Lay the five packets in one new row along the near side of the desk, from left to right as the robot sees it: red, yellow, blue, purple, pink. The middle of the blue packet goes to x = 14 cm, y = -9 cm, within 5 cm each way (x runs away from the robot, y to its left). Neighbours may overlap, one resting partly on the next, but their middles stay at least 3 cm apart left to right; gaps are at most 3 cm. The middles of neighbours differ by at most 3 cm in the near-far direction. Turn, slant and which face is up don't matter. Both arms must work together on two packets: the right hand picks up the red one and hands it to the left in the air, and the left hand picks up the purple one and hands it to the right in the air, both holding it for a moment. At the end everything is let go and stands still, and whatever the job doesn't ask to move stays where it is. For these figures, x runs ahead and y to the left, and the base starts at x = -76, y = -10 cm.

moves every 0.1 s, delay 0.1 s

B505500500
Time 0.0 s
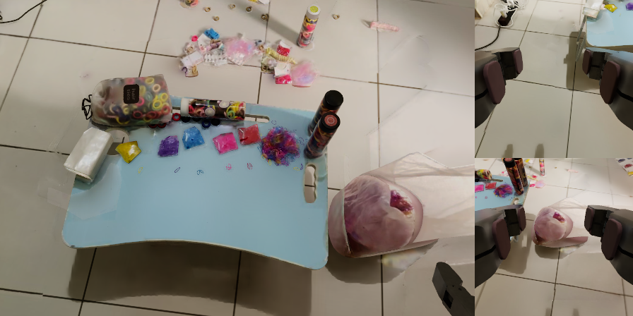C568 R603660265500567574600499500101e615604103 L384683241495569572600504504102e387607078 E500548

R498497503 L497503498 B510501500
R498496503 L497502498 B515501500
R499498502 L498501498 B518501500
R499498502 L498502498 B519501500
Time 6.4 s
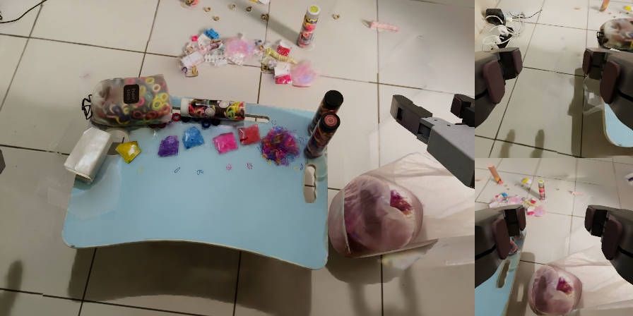C568 R597660343500567574600499500101e609604181 L378683319495569572600504504102e381607156 E500548

B520502500
B520502500
B520502500
B520503500
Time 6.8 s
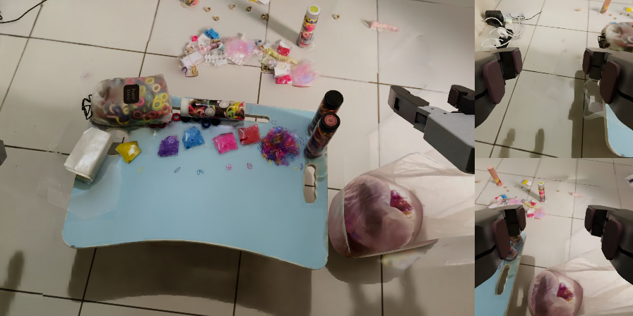C568 R597660348500567574600499500101e608604187 L378683324495569572600504504102e380607162 E500548

B520502500
B520502500
B520502500
B520502500
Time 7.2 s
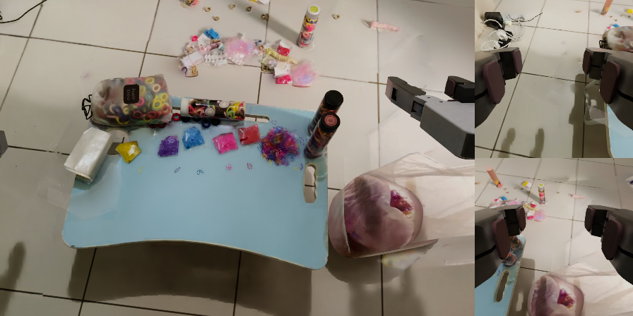C568 R596660353500567574600499500101e608604191 L377683329495569572600504504102e380607166 E500548

B520502500
B520502500
B520502500
B520502500
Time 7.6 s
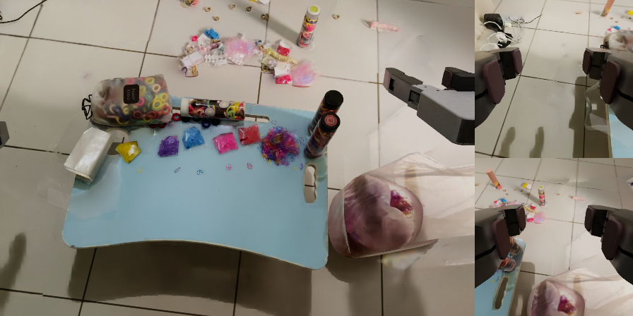C568 R596660359500567574600499500101e607604197 L377683334495569572600504504102e380607172 E500548

B520502500
B515502500
B510502500
B505501500
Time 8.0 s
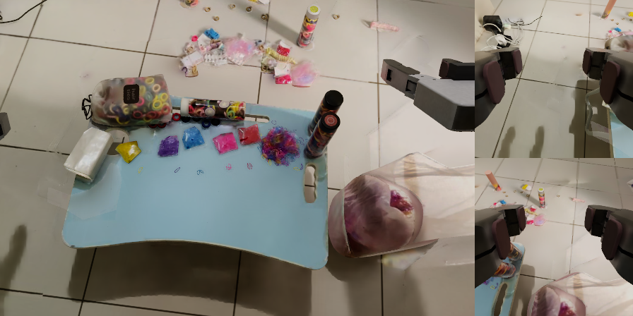C568 R595660363500567574600499500101e607604201 L376683339495569572600504504102e379607176 E500548

hold
hold
hold
R499507500e500507500 L500507500e500507500
R499514500e500514500 L500514500e500514500
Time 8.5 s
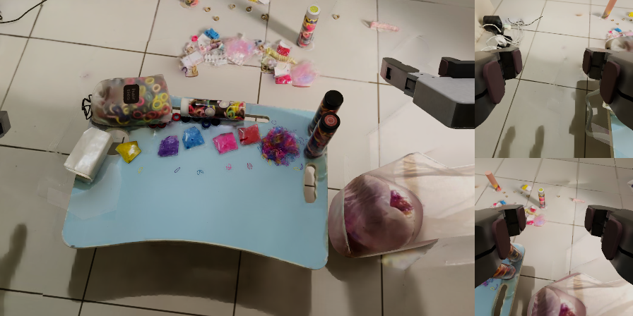C568 R595660363500567574600499500101e607605202 L376683339495569572600504504102e379608177 E500548

R500518500e500518500 L500518500e500518500
R500518500e500518500 L500518500e500518500
R500512500e500512500 L500512500e500512500
R500506500e500506500 L500506500e500506500
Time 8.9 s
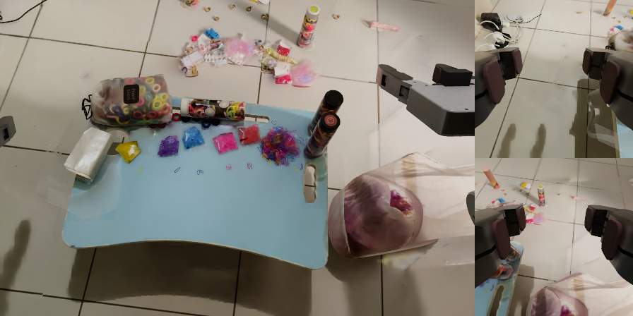C568 R595666363500567574600499500101e607610202 L376689339495569572600504504102e379614177 E500548

R500503499e500503500 L500503500e500503500
R501502500e500504500 L500502500e500504500
R500502500e500505501 L500502500e500505500
R500503500e500506501 L500503501e500506501
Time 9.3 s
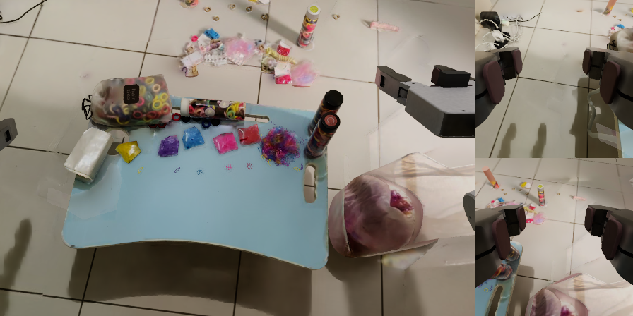C568 R595667363500567574600499500101e607611202 L376690339495569572600504504102e379615177 E500548

R500503500e500505500 L500503501e500505500
R500503500e500503500 L500502500e500503500
R500503500e501504501 L500503500e500504500
R500503500e501505501 L500503500e499505500
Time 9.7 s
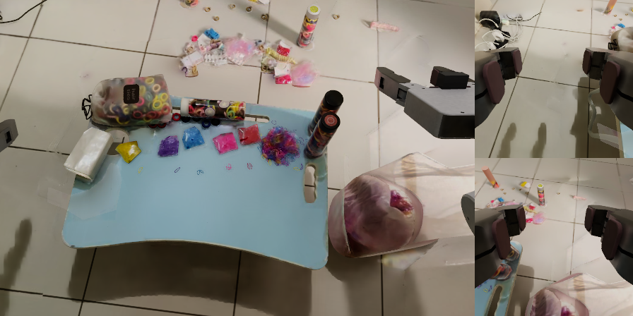C568 R595668364500567574600499500101e607613202 L376692339495569572600504504102e379616177 E500548

R500502500e500506501 L500503500e499506500
R500503501e500505501 L500503500e500505500
R500503500e500503500 L500502500e500504500
R500502500e500504500 L500503500e500504500
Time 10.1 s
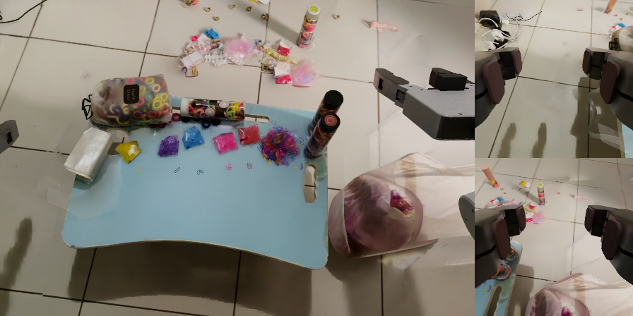C568 R595669363500567574600499500101e607614202 L376693339495569572600504504102e379617177 E500548

R500502500e500505501 L500503500e500505500
R500503500e501506501 L500502500e500506500
R500503500e501505500 L500502500e500505500
Re500502500 L501502500e500502500
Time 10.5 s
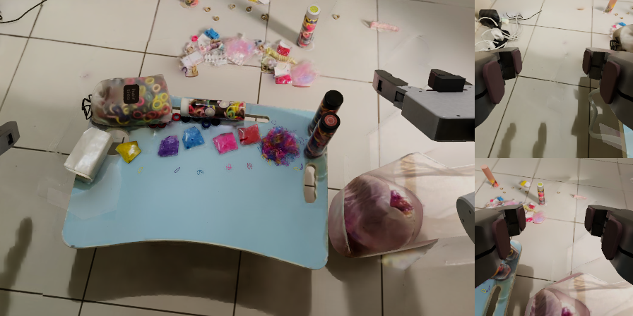C568 R595670363500567574600499500101e607615201 L376694339494569572600504504102e379618177 E500548

Re500502501 Le500502500
Re500502501 Le500502500
Re500502501 Le499502500
Re500502501 Le499502500
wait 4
R498498493 L508500499500501500500
R495495486 L516501498500503500500
R482493476500499500500e515500484 L534502495499506499500
R469492469499497500500e518500481 L548502492499508499500
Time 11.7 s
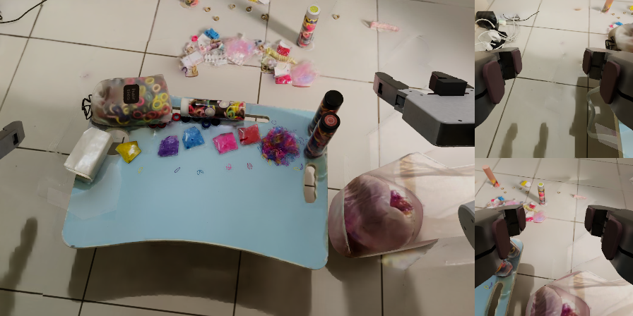C568 R593668360500566575600500500101e607615199 L381693339497569573600504501102e379618177 E500548

R453497471498494499500 L556502491499509499500
R441499478499493500500 L559503491499510499500
R431502481499492501500e493501500 L560503491499510499500
R429503482498492500500e494500506 L560503491499510499500
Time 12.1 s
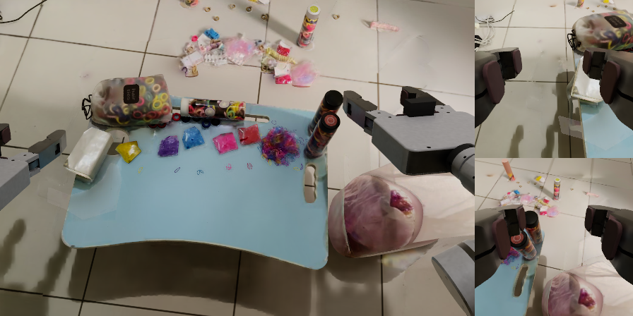C568 R573667348494568573600500508101e607616194 L404694337508570571599503487102e382619177 E500548

R431503483498492499500 L560504492500509499500
R429501484498492500500 L559505493500508499500
R433506486498492501500 L560508497499506499500e522501510
R437511487499493501500e484500506 L560511502499503499500e530500513
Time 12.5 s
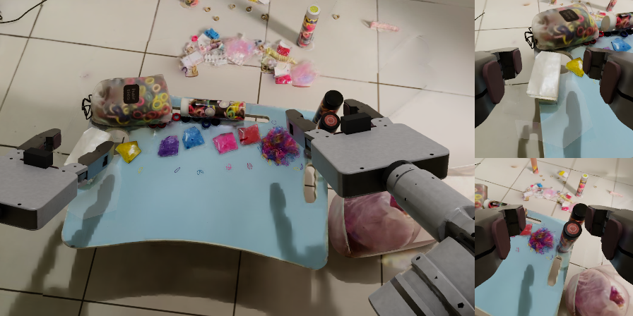C568 R544669339486570570598500520101e601616195 L429697333517570569597501475102e388619178 E500548

R452527492499496500500e488500503 L561512505
R464541497 L561513505
R475548500 L558513506e531495518
R479551500 L555513505e523494521
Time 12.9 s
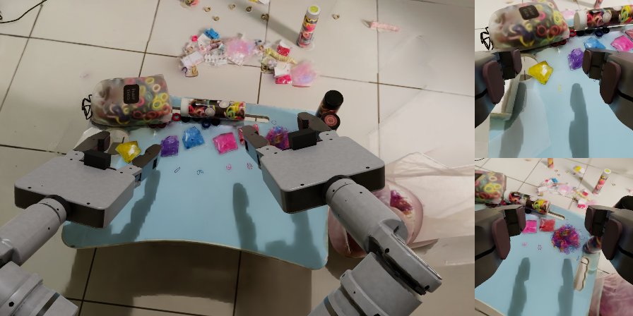C568 R525684337483571568597500524101e594616197 L458703336519571568597499474102e404618184 E500548

R486538500 L539509504
R491523500 L526505502
R495510500 L512502502e497500509
R498503500e505500503 L503501500e491502507
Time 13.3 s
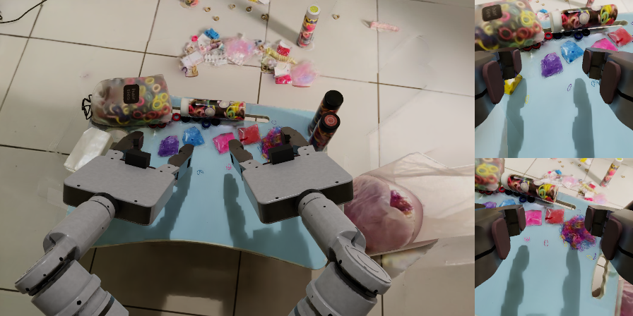C568 R521695337483571568597500524101e591616196 L469706338519571568596500473102e410616190 E500548

Re506500503 L498500501
hold
hold
hold
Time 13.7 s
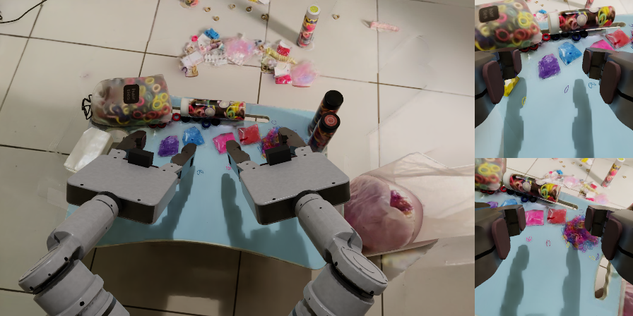C568 R520695337483571568597500525101e591616198 L469706338519571568596500473102e408616192 E500548

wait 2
R495505502500496500500 L500501502500500500460
R489511504500492500500 L500503503500500500460
R480521508501486500500 L501505507501500500473e487500516
R472529511501481500500 L502506511501500500461e484499522
R481524510500485499500 L500507514
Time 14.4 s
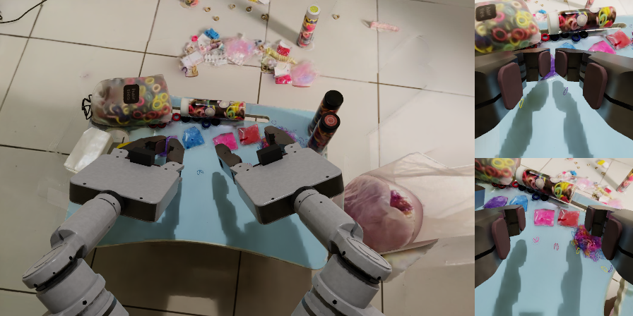C568 R510704339469571563590501543101e595614203 L470708340519570568596500473025e406616196 E500548

R489515509500490499500 L501506514
R494507505500495500500 L501508513
R500501502 L502508513e494494524
L502510511e492494525
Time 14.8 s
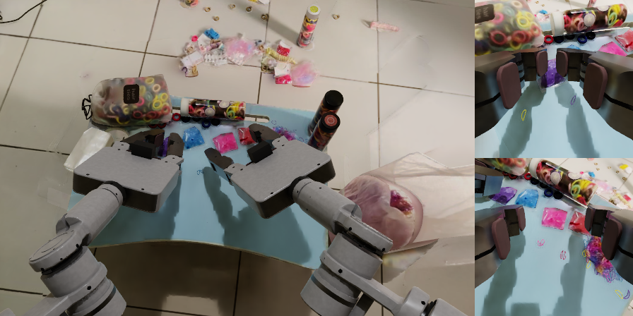C568 R507707341463571560586501551101e598612211 L471711346519570569596499473026e405614202 E500548

L502511510
Re505498505 L500511504
Re505498505 L499509499
L499506497e491499507
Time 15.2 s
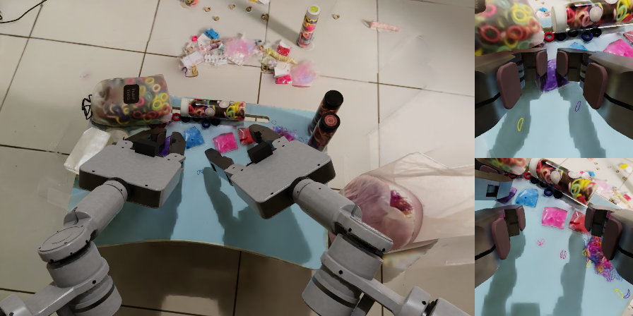C568 R508708341464571560586500551101e599612211 L470715348519570569596501473026e403613208 E500548

L499504497e488499508
hold
hold
hold
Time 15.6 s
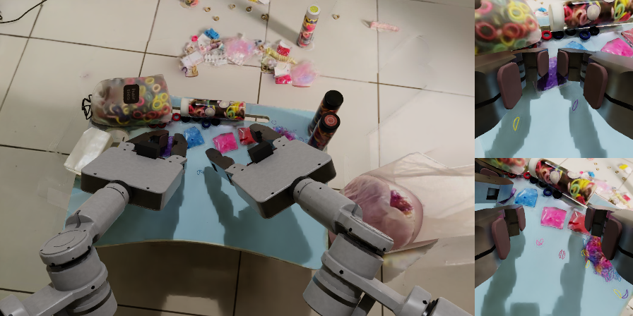C568 R508708341464571560586500551101e599612212 L471716347520570569596500473024e401613209 E500548

hold
hold
R498502502500500500460 L500501499
R497503504500500500460 L499503499
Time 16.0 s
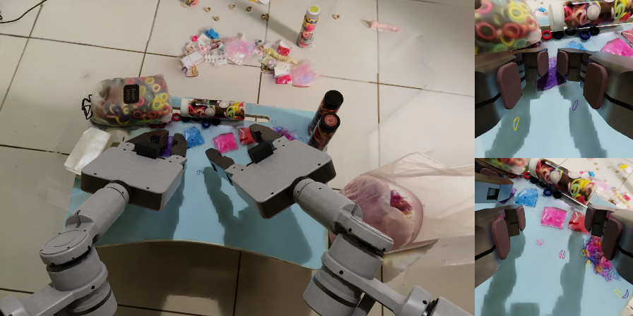C568 R507707341463571560586500551051e598612212 L471716347520570569596500473024e401613209 E500548

R495504509500501499471 L499503499
R491504513500501500461 L500503499
R489504514 L500502499e493498508
R490505515 Le491498509
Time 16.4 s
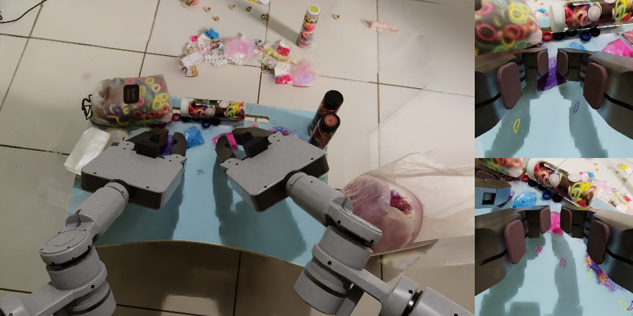C568 R505709345464571561586500551024e594611215 L471716348520570569596500473024e401612210 E500548

R490506514
R490506514
R492509512
R493511510
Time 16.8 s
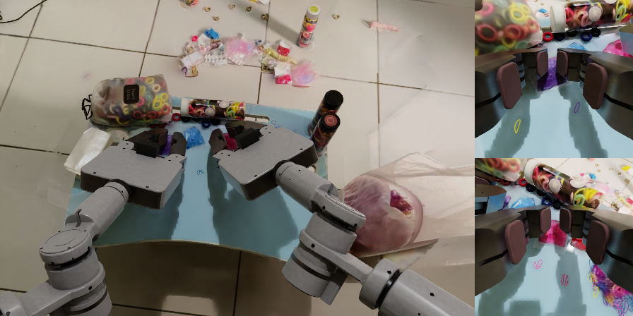C568 R501713351464571561586501550023e587608220 L470716348520569569596500473024e398612212 E500548

R497511504 Le494498508
R499509500 Le494498508
R501507498
R501504498
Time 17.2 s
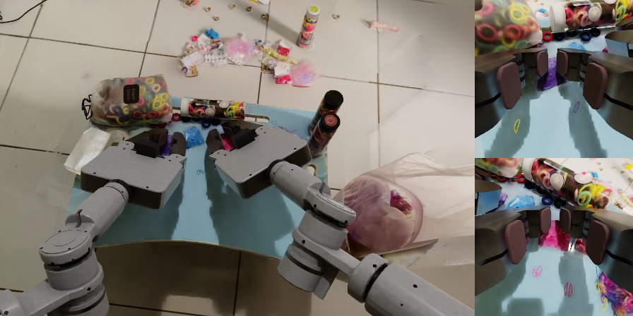C568 R500716352464571561586500551023e583607222 L470716348520569569596500473024e397612213 E500548

R501502499e504499503
Re504499504
hold
hold
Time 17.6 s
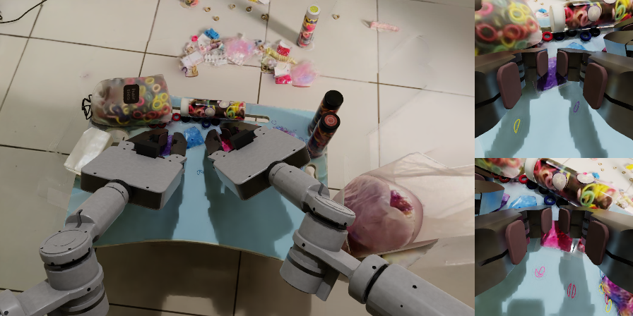C568 R499716351463571561586501551023e584607222 L471716348520570569596500473024e397611213 E500548

hold
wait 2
R500502499 L500502499
R500503499 L500503499
R500503499 L500503499
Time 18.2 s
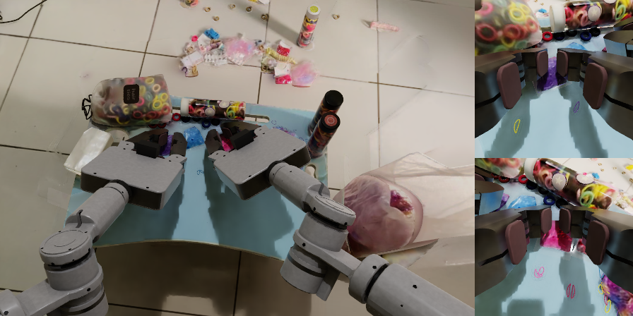C568 R499716352463570561586501551023e584607222 L471716348520569569596500472024e397611213 E500548

R501503499 L499503499
R501502500 L500502499
hold
hold
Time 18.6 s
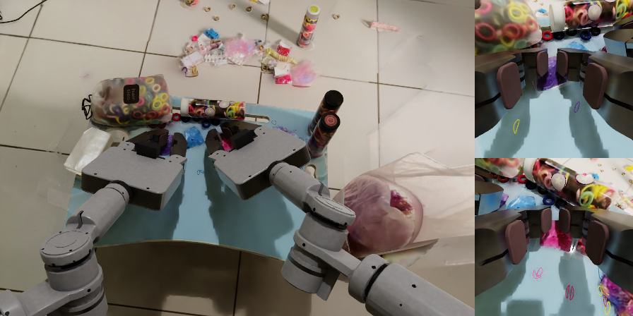C568 R499717352463570561586500551023e583607222 L471717348520569569596500472024e397612213 E500548

hold
R498501497 L499501497
R496500496500499499500 L497500495
R492500491500498499500 L495500489
R488500488500497500500 L493501485499499501500
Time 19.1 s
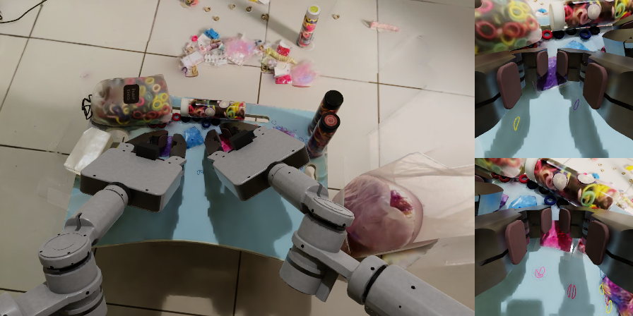C568 R498716350463570561586500552023e583607221 L470716346520569569596500472024e396612211 E500548

R487501486 L493502482
R487500486500498500500 L494502482
R487501485e501503495 L494502481
R488501485500501500500 L493502481
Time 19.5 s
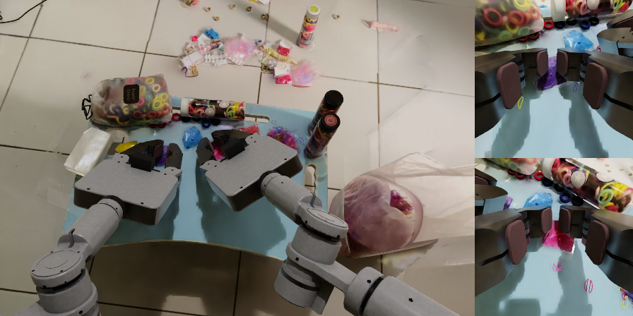C568 R493716345462570560584500554023e583608219 L468716340519570569596501473024e393614206 E500548

R492501489 L494501481
R495502491 L494501481
R498501496 L494502480
R499501498 L493502481e495505477
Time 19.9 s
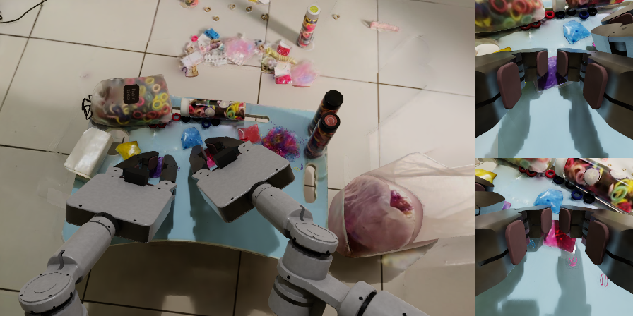C568 R490716341462570560584499554023e583609217 L465716331519570569596501473024e388617199 E500548

Re505498505 L492502482e495505477
Re506498506 L490502482
L489502483
L487502484
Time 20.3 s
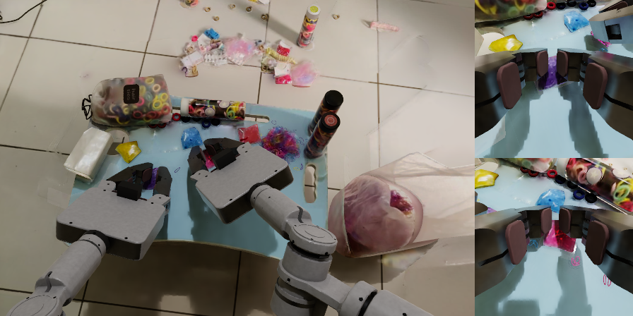C568 R490716341462570560584500554023e584609217 L462716324519570569596501473024e385618191 E500548

L486502485500501500500
L486501486
L485502487
L485502487500501500500
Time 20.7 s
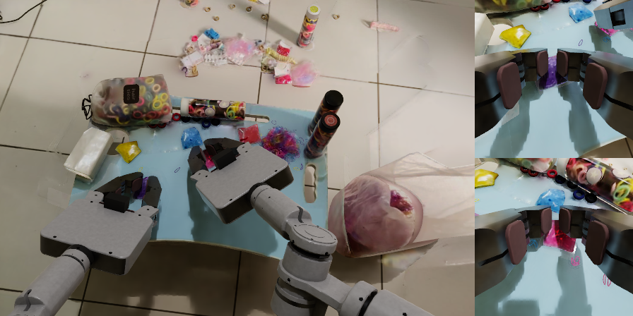C568 R490717341462570560584500554023e584609218 L457716319520570569596500472024e378618186 E500548

L484501487
Re505498506 L483502487499502500500
Re505498506 L483502488
L482501490e488498484
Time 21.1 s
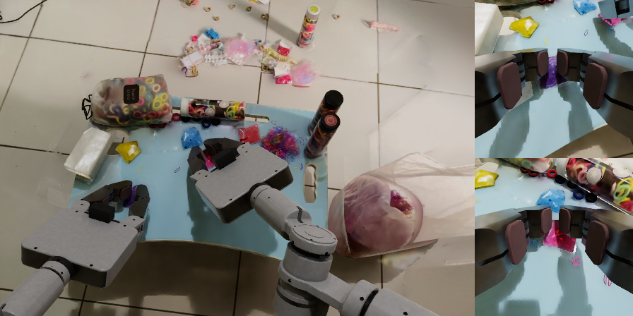C568 R490716341462570560585500553023e585608218 L451716314522570568595500470024e371618181 E500548

L483502489500501501500e489498483
L483502488
L483502488500502500500
L483502488
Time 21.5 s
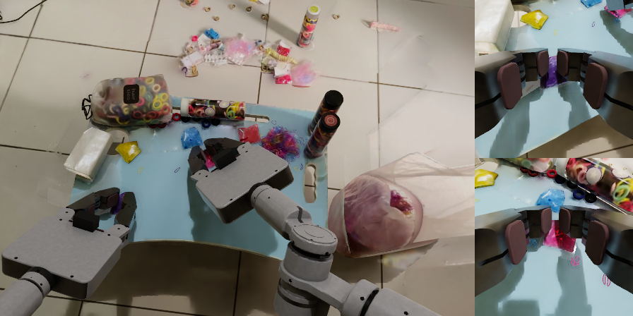C568 R490717341462570560584500554023e585608219 L445716310522570568595500469024e367617177 E500548

L482501489
L500500500500500500500
L500500500 B500500500
R500499500 L499498498
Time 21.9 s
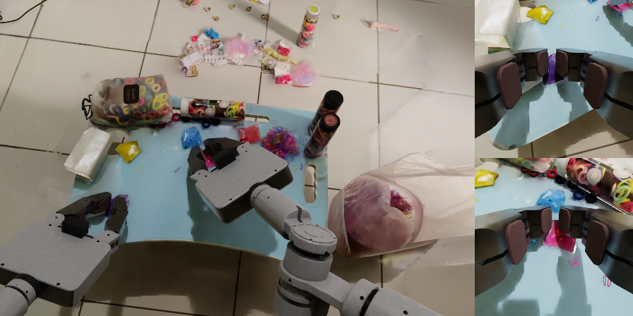C568 R490716341462570560584500554023e585608219 L443715309523569568595500468023e363616174 E500548

L495501497
hold
hold
hold
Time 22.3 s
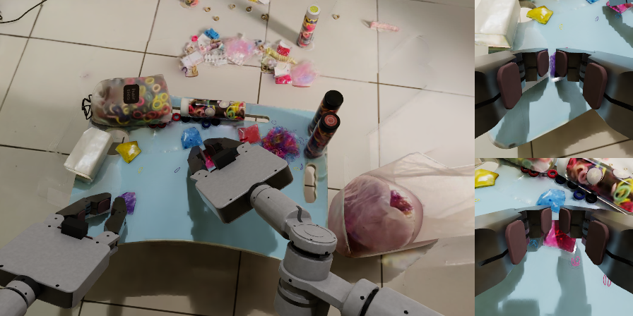C568 R490716341462570560584500554023e585608219 L442716307523569568595500468025e363616174 E500548

hold
hold
hold
hold
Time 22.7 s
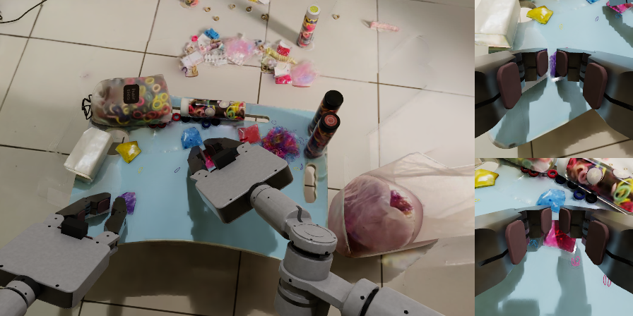C568 R490716341462570560584500554023e585608219 L442716307523569568595500468025e363616174 E500548

hold
hold
hold
hold
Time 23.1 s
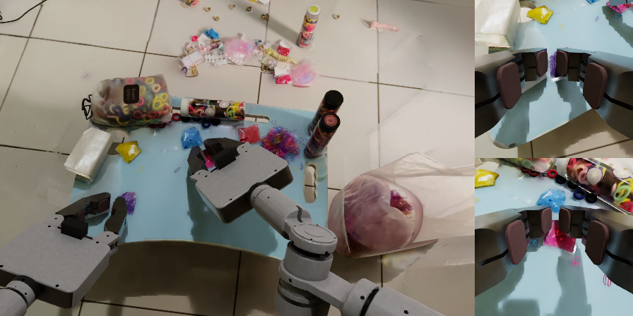C568 R490716341462570560584500554023e585608219 L442716307523569568595500468025e363616174 E500548

hold
hold
hold
hold
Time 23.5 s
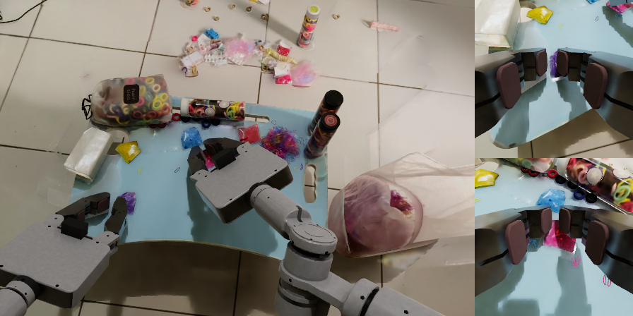C568 R490716341462570560584500554023e585608219 L442716307523569568595500468025e363616174 E500548

hold
hold
hold
hold
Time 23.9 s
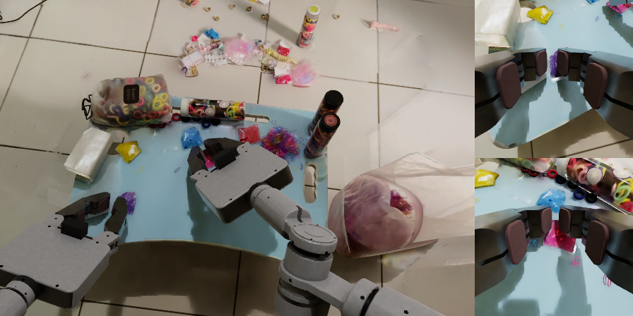C568 R490716341462570560584500554023e585608219 L442716307523569568595500468025e363616174 E500548

hold
hold
hold
hold
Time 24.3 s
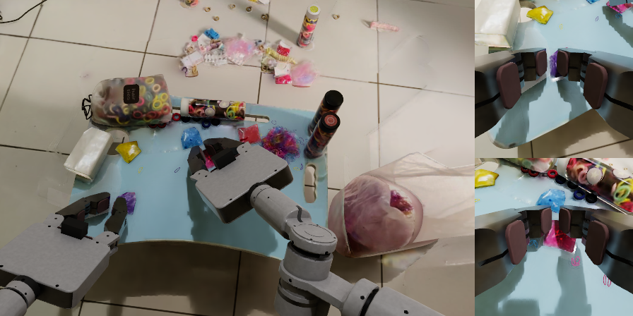C568 R490716341462570560584500554023e585608219 L442716307523569568595500468025e363616174 E500548

hold
hold
hold
hold
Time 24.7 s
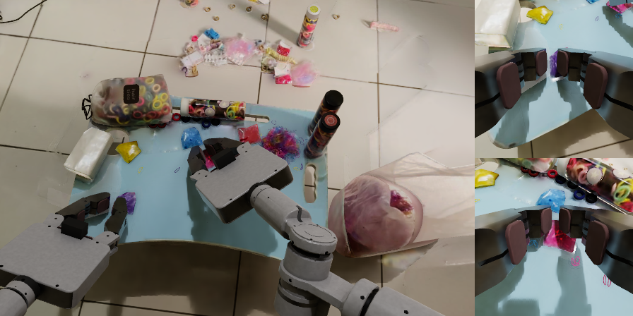C568 R490716341462570560584500554023e585608219 L442716307523569568595500468022e363616174 E500548

hold
hold
hold
hold
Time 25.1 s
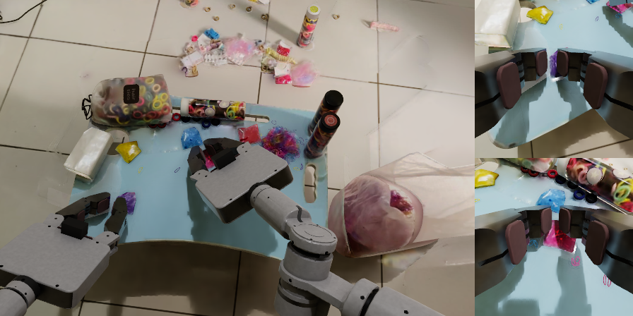C568 R490716341462570560584500554023e585608219 L442716307523569568595500468023e363616174 E500548

hold
hold
hold
hold
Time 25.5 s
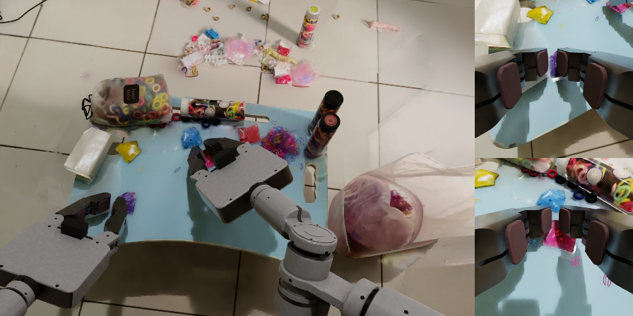C568 R490716341462570560584500554023e585608219 L442716307523569568595500468021e363616174 E500548

hold
hold
R501500498 L500499500
R502501495500501500500 L500498500
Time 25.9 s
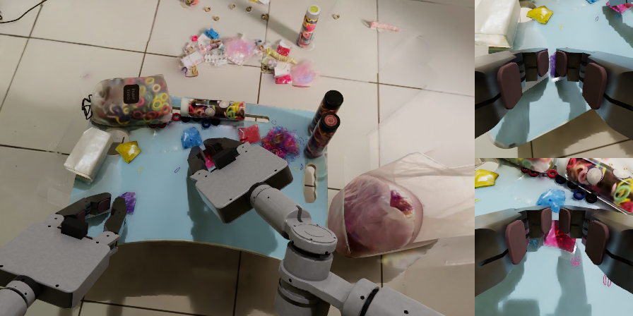C568 R490716340462570560584500554023e586609218 L442716307523569568595500468022e362615174 E500548

R504503490500502500500 L500492500
R504503485499503501500 L500488499
R504502483 L504485495499502500540
R505501482 L507483491499504500540
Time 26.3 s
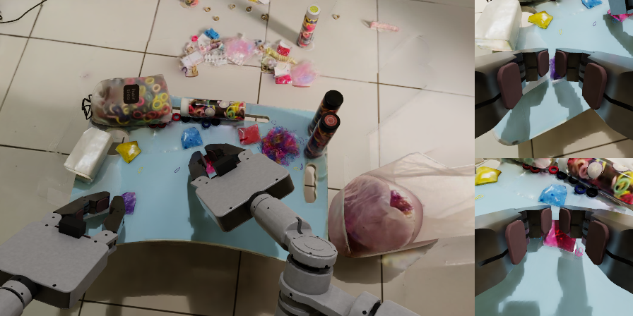C568 R491716336463570561586501552023e588611214 L442712306524570567595500467052e360615174 E500548

R505502482 L507488490499504500540
R504502482 L505494491499504500538
R503502481 L503497495499503501521
R503502481500499500500 Le503501495
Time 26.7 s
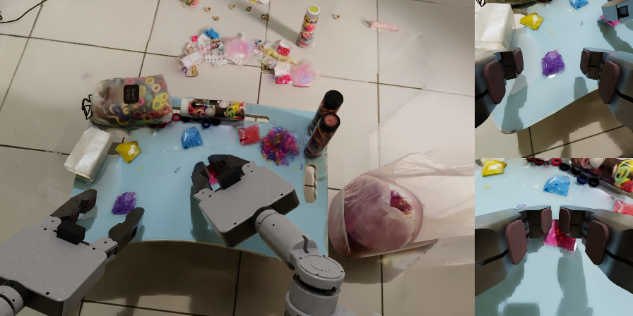C568 R492716330463570561586501551023e591612210 L444709303527571565593499463101e356613175 E500548

R504501481 Le506503492
R505501481
R507502481
R509502482500501500500
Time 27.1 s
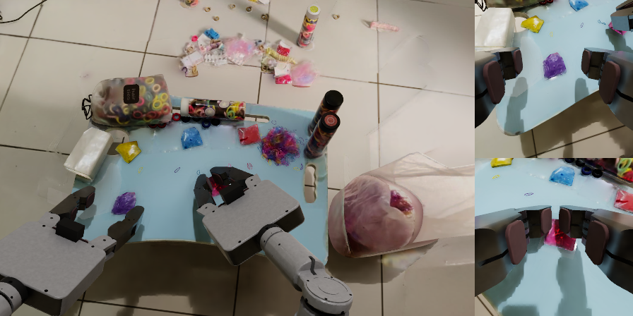C568 R494716321462570561585500552023e596614203 L444708304527571565592500462102e356613175 E500548

R511502483
R513502484
R515502485
R516501486
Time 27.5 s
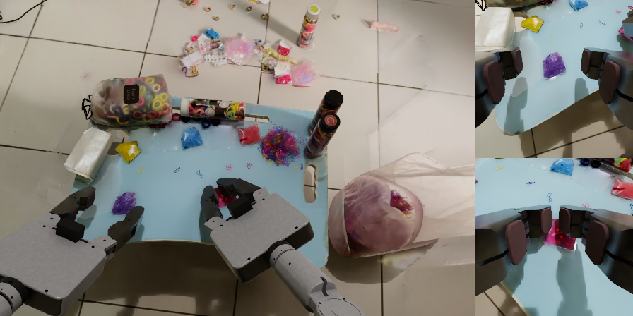C568 R499716316463570561586500552023e601615198 L444708304526571565592500462102e357613175 E500548

R516501486
R516502486 Le503501495
R515502486 Le503501494
R515502485
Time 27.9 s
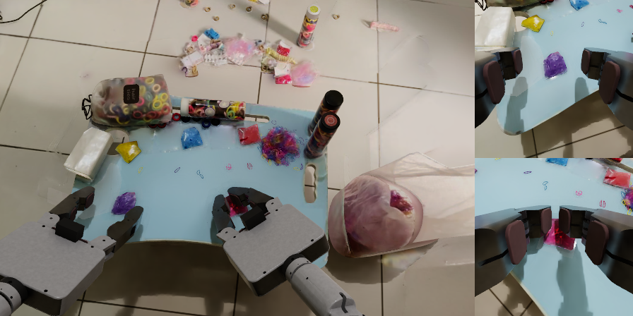C568 R506716310463570561586500552023e608615192 L444708303526571565592501462102e357614174 E500548

R515501485
R515501485
R514502485
R513502486
